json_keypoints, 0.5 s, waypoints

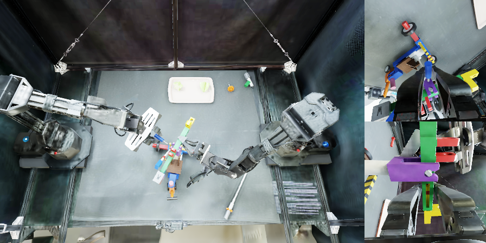R -31 -18 186, 51 86 1, -5 2 100, 18. L -21 67 183, 13 -37 -92, 74 -58 34, 12. Camera -319 -5 974, 41 -2 -91, -2 -100 2
{"right": {"points": [-92.7, -121.0, 185.3, -30.0, -18.4, 167.4, -32.0, -17.6, 205.2]}, "left": {"points": [-37.0, 111.1, 293.2, -9.3, 57.8, 188.1, -32.9, 76.1, 177.4]}}

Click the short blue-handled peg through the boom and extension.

{"right": {"points": [-92.6, -121.0, 185.4, -30.5, -18.2, 176.4, -31.5, -17.8, 196.3]}, "left": {"points": [-27.7, 92.3, 300.5, -3.1, 41.8, 194.0, -19.5, 51.1, 187.7]}}
